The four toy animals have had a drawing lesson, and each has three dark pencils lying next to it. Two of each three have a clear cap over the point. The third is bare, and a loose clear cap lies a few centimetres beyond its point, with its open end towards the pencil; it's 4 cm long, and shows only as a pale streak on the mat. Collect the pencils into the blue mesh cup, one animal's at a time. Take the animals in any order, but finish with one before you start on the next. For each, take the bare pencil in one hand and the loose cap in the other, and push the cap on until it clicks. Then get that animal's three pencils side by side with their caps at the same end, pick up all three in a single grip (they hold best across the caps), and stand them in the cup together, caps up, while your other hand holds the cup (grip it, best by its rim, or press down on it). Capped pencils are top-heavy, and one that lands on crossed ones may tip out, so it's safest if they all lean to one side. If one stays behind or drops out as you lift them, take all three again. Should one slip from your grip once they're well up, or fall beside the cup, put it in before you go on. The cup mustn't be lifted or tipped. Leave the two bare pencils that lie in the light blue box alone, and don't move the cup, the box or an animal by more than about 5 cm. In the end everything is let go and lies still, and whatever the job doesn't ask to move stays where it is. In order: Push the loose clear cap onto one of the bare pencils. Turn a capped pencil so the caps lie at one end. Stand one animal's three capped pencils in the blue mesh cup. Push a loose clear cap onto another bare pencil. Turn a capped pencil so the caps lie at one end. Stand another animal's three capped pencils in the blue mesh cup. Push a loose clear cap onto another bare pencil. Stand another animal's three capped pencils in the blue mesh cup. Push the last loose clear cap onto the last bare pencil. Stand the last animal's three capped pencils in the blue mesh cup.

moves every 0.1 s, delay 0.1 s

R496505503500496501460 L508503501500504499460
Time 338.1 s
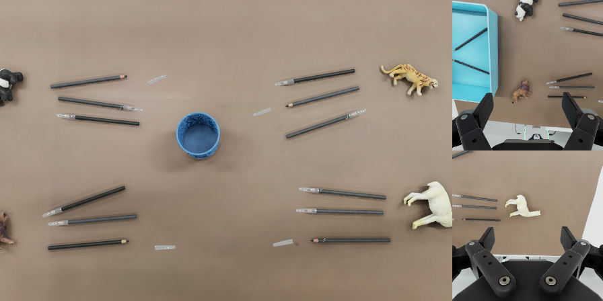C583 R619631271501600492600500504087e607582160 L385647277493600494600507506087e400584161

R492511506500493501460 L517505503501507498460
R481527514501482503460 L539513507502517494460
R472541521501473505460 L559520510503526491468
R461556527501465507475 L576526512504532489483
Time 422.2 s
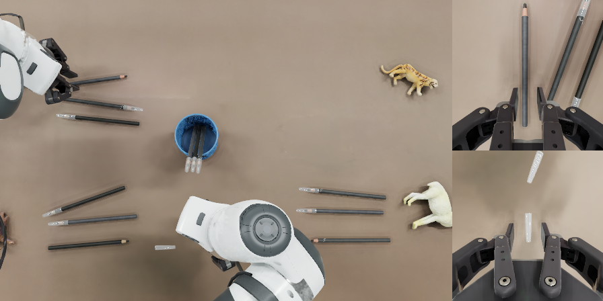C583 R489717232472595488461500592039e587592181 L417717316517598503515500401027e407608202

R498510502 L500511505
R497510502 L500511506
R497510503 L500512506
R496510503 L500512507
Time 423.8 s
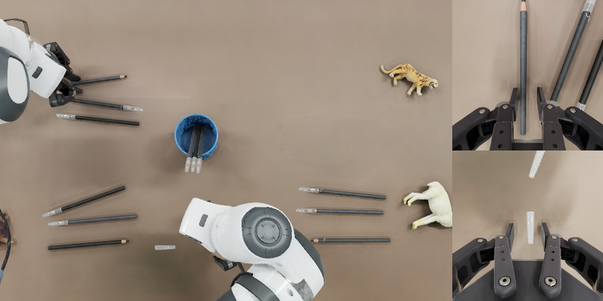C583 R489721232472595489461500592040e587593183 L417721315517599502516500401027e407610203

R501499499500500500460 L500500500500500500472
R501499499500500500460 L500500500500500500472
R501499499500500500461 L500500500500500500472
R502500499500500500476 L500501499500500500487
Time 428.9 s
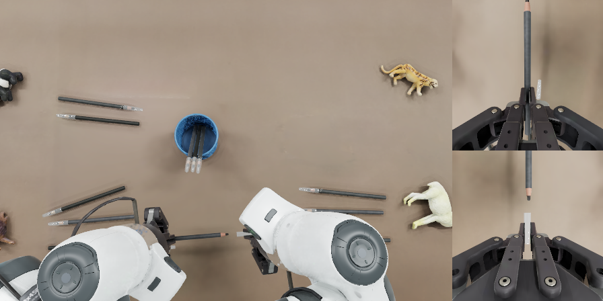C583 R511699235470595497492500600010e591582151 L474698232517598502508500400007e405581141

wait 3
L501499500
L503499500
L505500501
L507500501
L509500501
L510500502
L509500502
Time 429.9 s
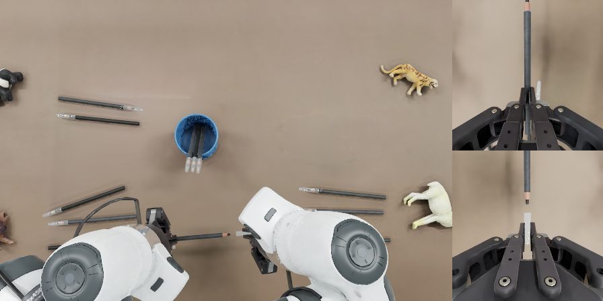C583 R511698236470595497492500600010e591582151 L475698232517599501508500400007e405581141

L506500502
L504500501
L503500501
L503500501
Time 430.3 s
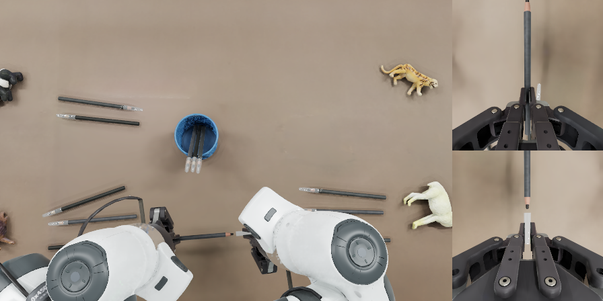C583 R511698236470595497492500600010e591582151 L476698232517598501508500400007e406582142

L503500501
L502500501
hold
hold
hold
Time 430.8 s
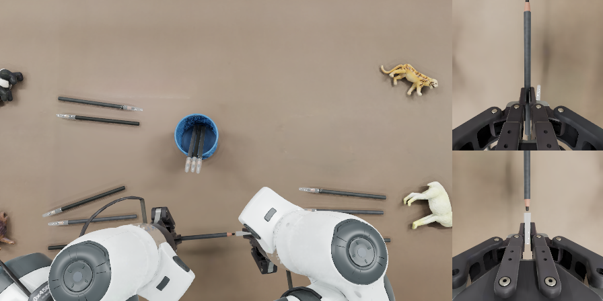C583 R511698236470595497492500600010e591582151 L477698232517598501508500400007e406582142

L501500501
L502500502
L504500502
L507500503
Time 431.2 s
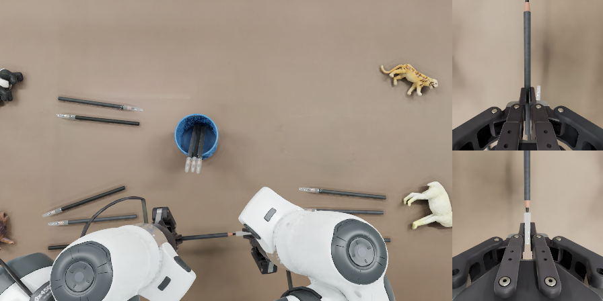C583 R511698236470595497492500600010e591582151 L477698232517598501508500400007e406582142

L508500503
L509500503
L508500503
L508500503
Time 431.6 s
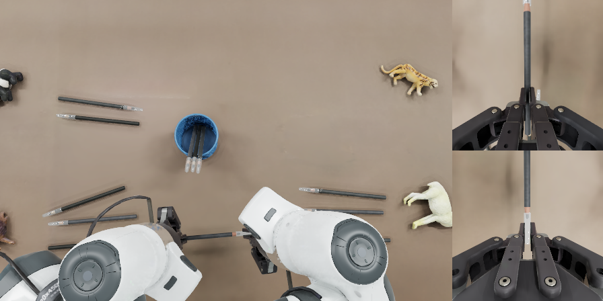C583 R511698236470595497492500600010e591582151 L480698232517599501507500400007e407582144

L509500503
L508500503
L509500503
L509500503
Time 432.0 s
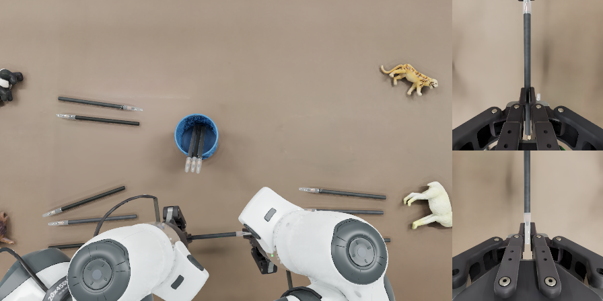C583 R511698236470595497492500600010e591582151 L482698233517599501507500400007e408582145

L508500503
L509500503
L510500503
L510500503
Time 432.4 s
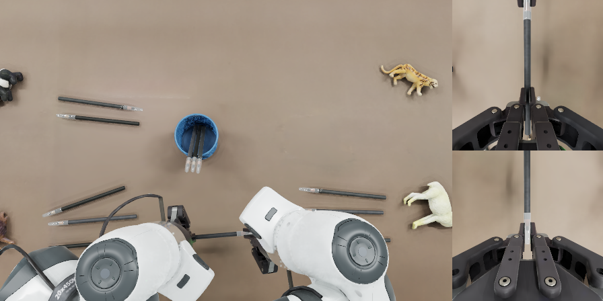C583 R511698236470595497492501600010e591582151 L484698233517599501507500400007e409582146

L512499503
R498499500 L515499503
R497498499 L515499503
R496498499 L518498503
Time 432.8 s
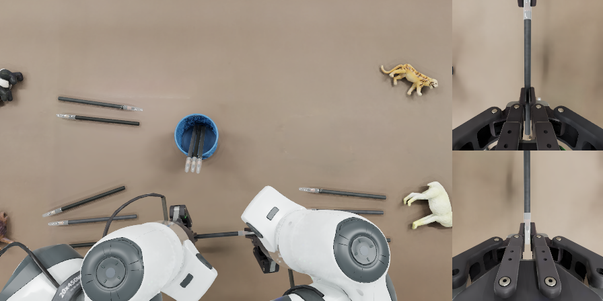C583 R512699236470595497493501600010e591582151 L484698233516599501507500400007e409582147

R496498499 L520498503
R495497499 L521497502
R494497499 L520497502
R493496499 L518496502
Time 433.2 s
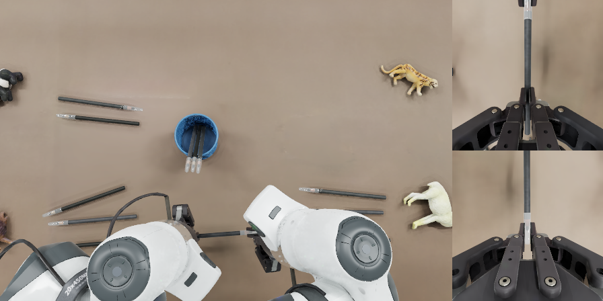C583 R513699236471596497493501600010e591582151 L485699233515599501508500400007e410582148

R492496498 L517496502
R491495498 L517496501
R491495498 L517496501
R491495498 L517496501
R491495498 L517496501
R491495498 L517496501
R491495498501499501530 L510497501
R491495498501499501530 L503499501
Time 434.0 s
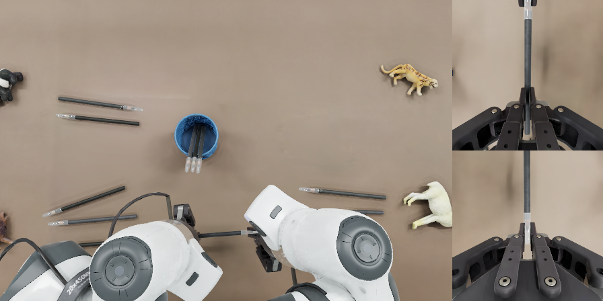C583 R513699236471596497493501600010e591582151 L486699233515599501508500400007e410582148

R501495499501499501530 L498499500
R512495501501499501520 L493500499
R540494505501500500508 L490501499
R565493507 L487501498
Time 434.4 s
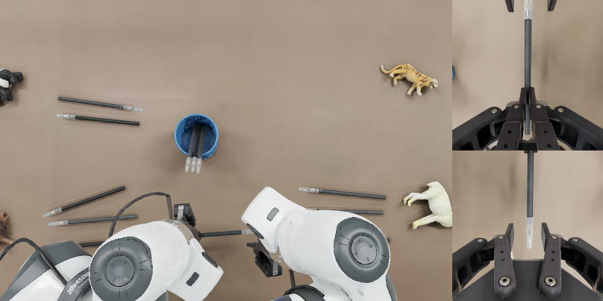C583 R513699236470595496491501600040e591582150 L486699234515599502508500400007e410582148

R577491507 L482501499
R578489504501503499500 L478502499
R561489500502503499500 L460503504500502498492
R544491497502503500500 L443504508500503498492
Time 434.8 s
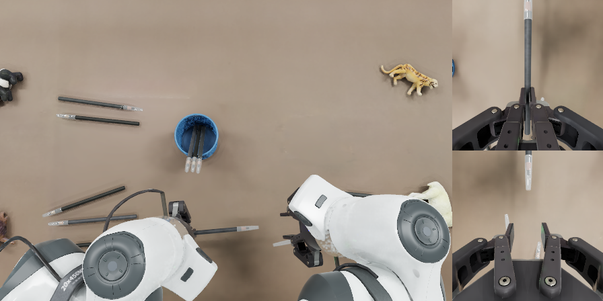C583 R532698239471595495491502600040e593581146 L483700235515599501509500400007e409582148

R526494495 L425504515500505497492
R516496494 L414504519500505497492
R511496495 L413503524500506496492
R509496496 L417503527500506496492
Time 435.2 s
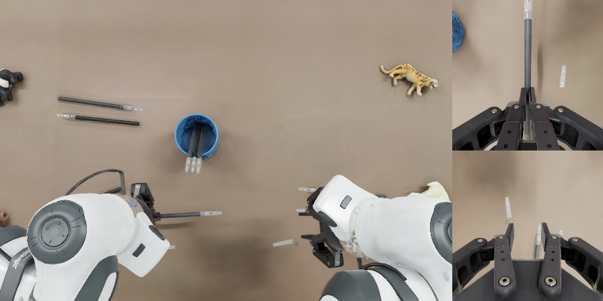C583 R538697239471596496492502600040e594581141 L462703244514599501505500400007e407582150

R508496496 L426504535500507496492
R508496496 L434506543500507496492
R509496497 L445509557499507496492
R507497498 L454513569498507496492
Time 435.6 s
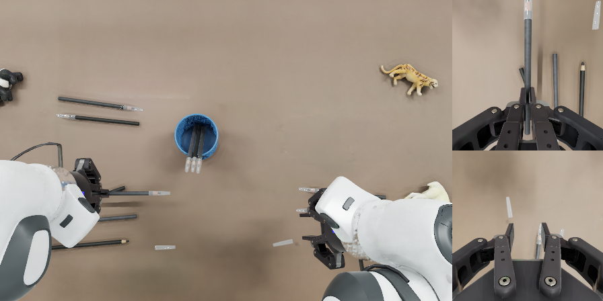C583 R539697239470595496493501600040e593581140 L437704256515599502500502400007e404583154

R504498499 L466516580497507496492
L475518588497507496492
L486517591497507496492
L492516591498507495492
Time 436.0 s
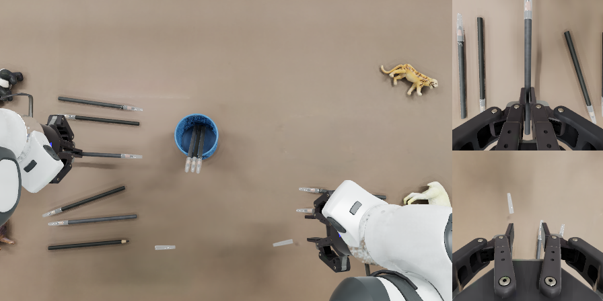C583 R541696238471596498494500600040e593582137 L424707278515599500495501400007e405588171

R499501501 L499513587499507495492
R499501501 L502510582499507495492
R498501501 L505511565499505495492
R499501501 L506513551499504495492
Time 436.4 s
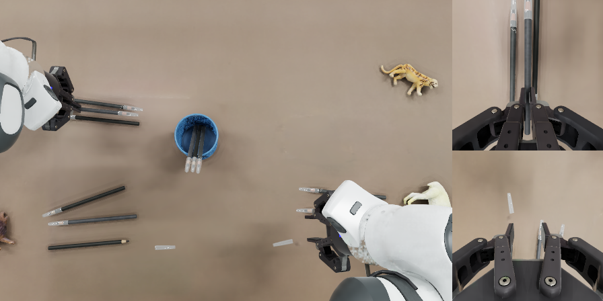C583 R541696238471596498494500600040e593582137 L421711300515599498491499400007e407598191

R499501501 L506515531500503494492
R499501501 L505515517500503494492
R499501501 L505511507500503494492
R499501501 L504507504501502495492
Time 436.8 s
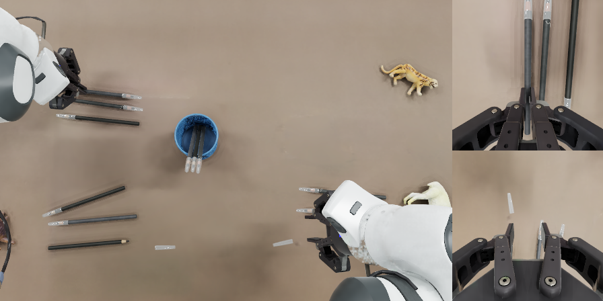C583 R541696238471596498493500600040e593582137 L421718311515599496489498401007e408608202

R499501501 L505501504501502495492
R499501501 L505497504502502495492
R499501501 L505496505502502495492
R498501501 L504496504502502495492
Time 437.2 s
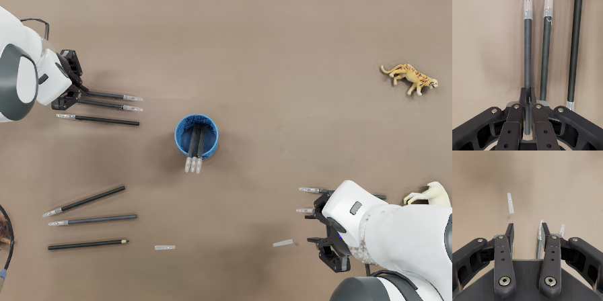C583 R541696238471596498493500600040e593582137 L422720311515599495488497401007e407609203

R498501501 L504496504502502495492
R498501501 L504496504502502495492
R498500501 L502496504502501496492
R499499502 L501497503501501497492
R499499502 L501498501
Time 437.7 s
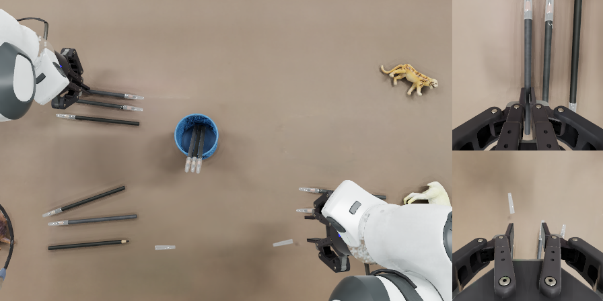C583 R541697238470596497493501600040e593582138 L422720312518598496487499401007e407609203

R499499502
hold
hold
hold
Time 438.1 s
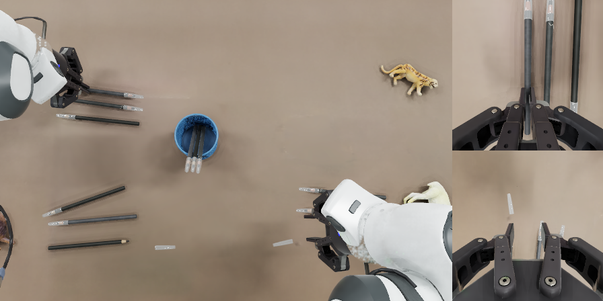C583 R541696238470595497493501600040e593581138 L422719312519598497487500401007e407609203

hold
L500500499500500500514
L500500499500500500511
L500500499500500500511
hold
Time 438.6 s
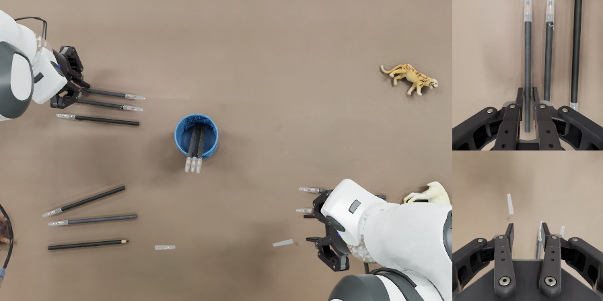C583 R541696238470595497493501600040e593581138 L423719312520598497487500401017e407609203

hold
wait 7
L500492499
L500484498
L502473492500499502500
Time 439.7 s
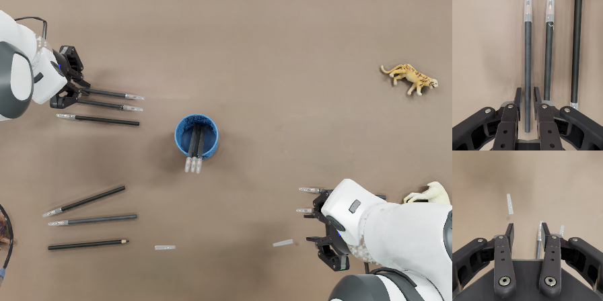C583 R541696238470595497493501600040e593581138 L423719312520598497487500401018e407609203

L504463484500499504500
L508466469500498510500
L510474455501497516500
L509487448501496518500
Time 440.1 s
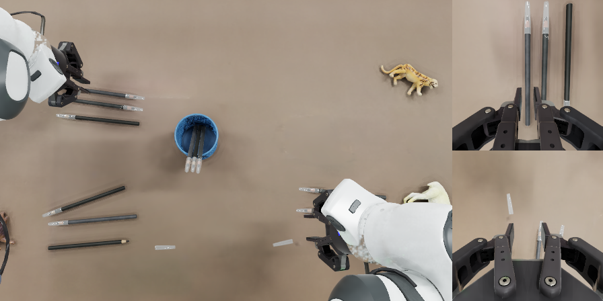C583 R541696238470595497493501600040e593581138 L425712311517598498486501401018e408606199

L507496448502496518500
L500507460502496514500
L493516472502497510500
L489518483502497507500
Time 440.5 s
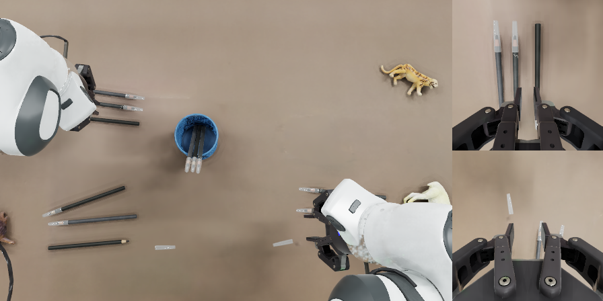C583 R541696238470595497493501600040e593581138 L431711300505600498488499401018e412599191

L487517491501498505500
L489509495501498505500
L491503498502498505500
L492501500502498505500
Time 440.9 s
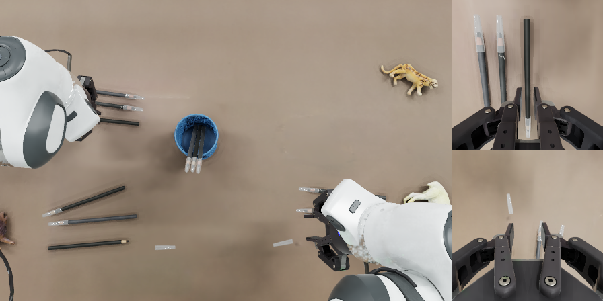C583 R541696238470595497493501600040e593581138 L430716296504600498489499401018e412598190

L492500499502498505500
L492500499501498505500
L492500499501498505500
L494500499501499504500
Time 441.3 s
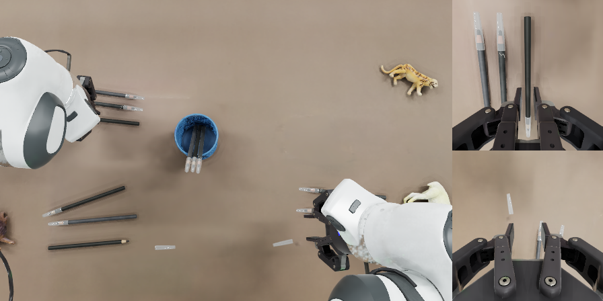C583 R541696238470595497493501600040e593581138 L429716296502600499489499401018e412598190

L497499499
L499499498
L500498498
L500498498
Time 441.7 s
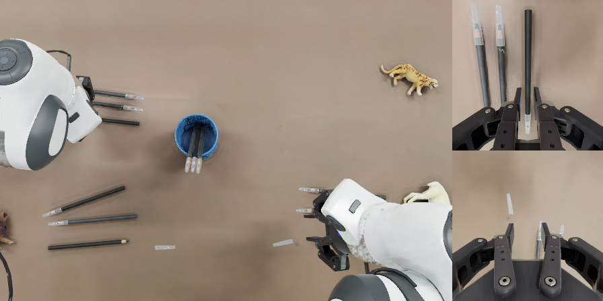C583 R541696238470595497493501600040e593581138 L428717296500600499490499401018e412598190

L499498499
L499498499
L500498499
L500498499
hold
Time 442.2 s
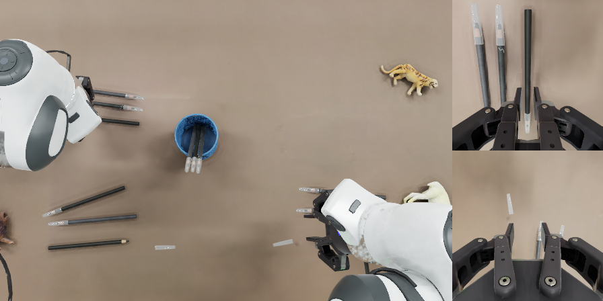C583 R541696238470595497493501600040e593581138 L428716296499600500490499401018e412598190

hold
hold
hold
hold
L500502500500500500512
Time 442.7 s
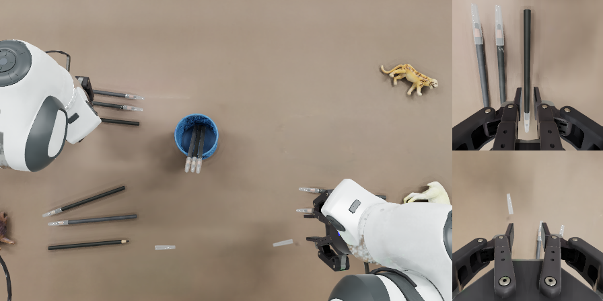C583 R541696238470595497493501600040e593581138 L428716296499600500490500400018e412598189

L500504500500500500512
L500506500500500500512
L501509501
L501510502
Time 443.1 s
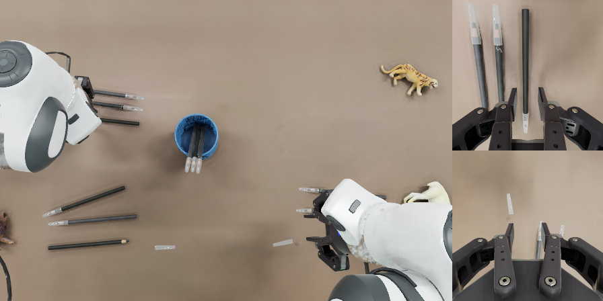C583 R541696238470595497493501600040e593581138 L428717295499600499490499400030e412598189

L501511502
L501511503
L502510504
L502510505
